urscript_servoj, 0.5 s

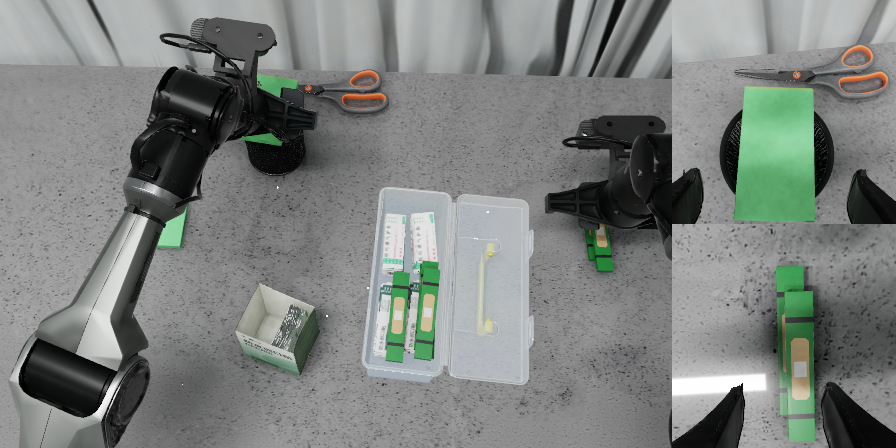R joints -2 105 -92 -1 67 -1, 420 -292 70, 27 -4 -96, 0 -100 4, 39. L joints -21 116 -124 7 65 -15, 513 137 163, 66 -10 -75, -15 -99 0, 75. Camera 3 5 859, 45 4 -89, 4 -100 -2
servoj([-0.0287, 1.8281, -1.6054, -0.0175, 1.1687, -0.0252]) # right
rq_move(155) # right
servoj([-0.3736, 2.0251, -2.1582, 0.1154, 1.1268, -0.2550]) # left
rq_move(62) # left

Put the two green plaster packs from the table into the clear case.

servoj([-0.0727, 1.8909, -1.5695, 0.0349, 1.0788, -0.0779]) # right
rq_move(152) # right
rq_move(64) # left
